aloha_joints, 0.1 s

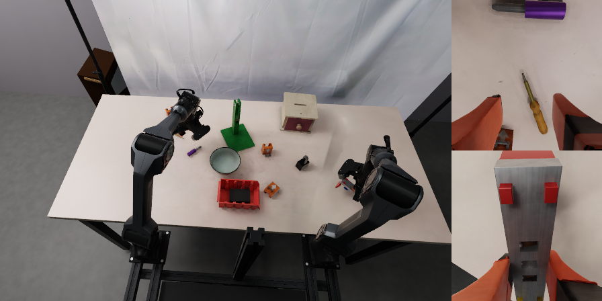R joints -30 94 -49 -16 54 -73, 193 -464 83, -15 -17 -97, 77 -64 0, 28. L joints -18 123 -97 14 65 113, 447 219 96, 17 21 -96, -74 67 2, 43. Camera -193 48 943, 54 0 -84, 2 -100 2
[-0.320, 2.146, -1.697, 0.249, 1.127, 1.964, 0.43, -0.520, 1.648, -0.850, -0.273, 0.944, -1.275, 0.28]

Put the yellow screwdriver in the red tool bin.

[-0.239, 2.242, -1.834, 0.238, 1.164, 1.979, 0.42, -0.520, 1.648, -0.850, -0.273, 0.944, -1.275, 0.00]
